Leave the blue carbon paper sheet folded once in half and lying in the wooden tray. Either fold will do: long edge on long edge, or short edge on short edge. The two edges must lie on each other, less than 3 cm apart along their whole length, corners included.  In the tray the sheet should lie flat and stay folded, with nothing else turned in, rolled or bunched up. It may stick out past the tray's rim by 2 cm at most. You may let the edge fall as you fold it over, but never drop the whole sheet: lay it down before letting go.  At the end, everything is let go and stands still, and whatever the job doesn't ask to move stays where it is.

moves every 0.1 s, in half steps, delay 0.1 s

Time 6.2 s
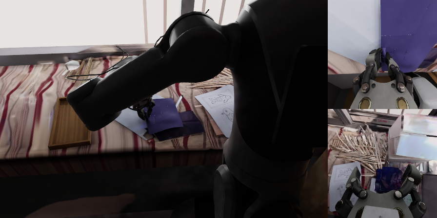C545 R632645488481560578597499524120e655639368 L485692433508600502597491522009e461603359

L503502497498500500492
L501484496
L501468496
L500432502501500504492
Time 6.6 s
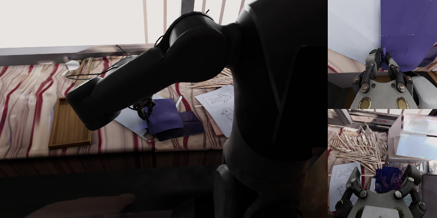C545 R632645488481560578597499524120e655639368 L485687433508600501597492522009e459599359

L500406502500500508492
L489394502500502508492
L478394499498502508492
L458402495498502510492e464398505
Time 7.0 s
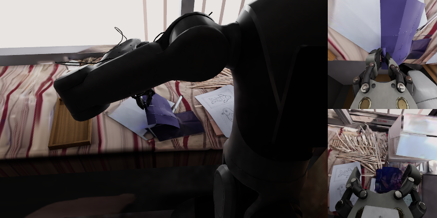C545 R632645488481560578597499524120e655639368 L483669432503600500597497522009e454589359

L446408492500502510492e467372503
L460446493500500508492
L486484497
L501502494
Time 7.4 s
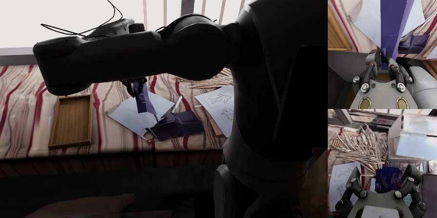C545 R632645488481560578597499524120e655639368 L477658431499600500598501522009e450574359

hold
hold
hold
hold
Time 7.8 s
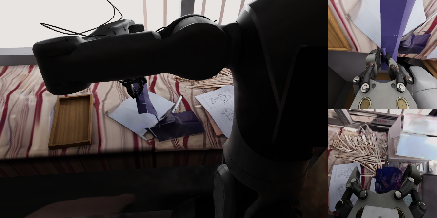C545 R632645488481560578597499524120e655639368 L477658431499600500598501522009e450573359

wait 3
L475498501499502504492
L453498500498502508492
L431500499498500510492
L425502496496500509492
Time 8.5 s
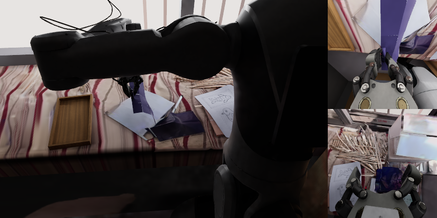C545 R632645488481560578597499524120e655639368 L469657431496600500598504520009e450570360

L422502493496500511492
L448500495498500508492e501432525
L450502495499498506492e502420529
L436504492496502507492e503416535
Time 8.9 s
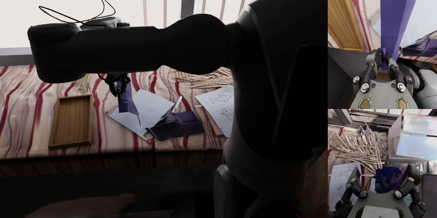C545 R632645488481560578597499524120e655639368 L458657431490599498597510520009e449566360

L415506494496502511492e505420536
L428506493496502509492e505426536
L420506493496502511492e505430536
L414504492496500511492e503436533
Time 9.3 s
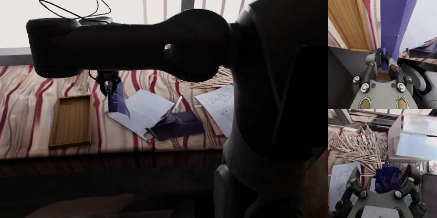C545 R632645488481560578597499524120e655639368 L446657431484599497597516518009e449564360

L418502492496500511492e503442531
L448500495498500508492e504444529
L447500497498500508492e502452527
L433500496498500508492e501466523
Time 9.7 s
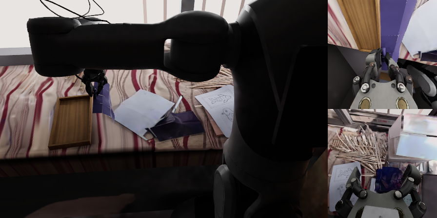C545 R632645488481560578597499524120e655639368 L433657431479598496596522516009e449563361

L421500495498500510492e500476518
L448500495498500508492e501468523
L447500497498500508492e503454533
L433502498498500510492e504444546
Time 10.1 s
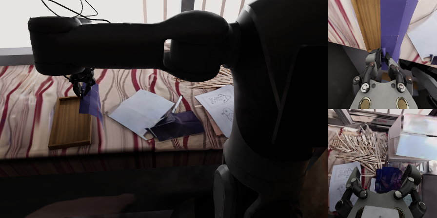C545 R632645488481560578597499524120e655639368 L420658430473596494595527515009e449562364

L421498497497500512492e507436555
L434494500500500508492e505438550
L408488488499498514492e508444547
L392490481498496518492e507462542
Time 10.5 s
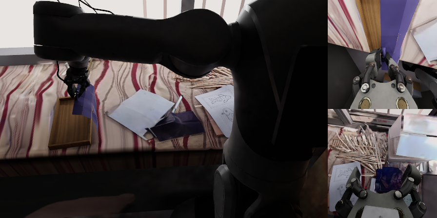C545 R632645488481560578597499524120e655639368 L408658430468595495593532515009e450558370

L404500481496498518492
L448508487496500509492
L450510485496498507492
L437514486496500509492
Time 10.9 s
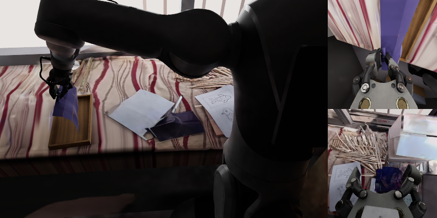C545 R632645488481560578597499524120e655639368 L395660428461592494591539515009e451555377

L425516480495500513492
L448512483496500509492
L452520484496498507492
L443530488498500510492
